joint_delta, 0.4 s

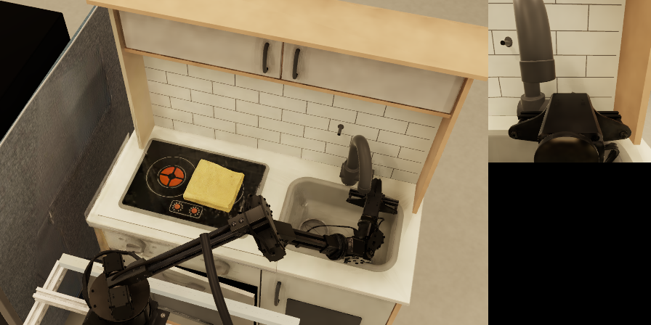R joints -54 67 -29 118 70 -137, 415 -352 58, 100 4 6, 4 -100 1, 1. Camera -333 -337 1066, 56 20 -80, 34 -94 0

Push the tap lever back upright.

R469455612481528463525
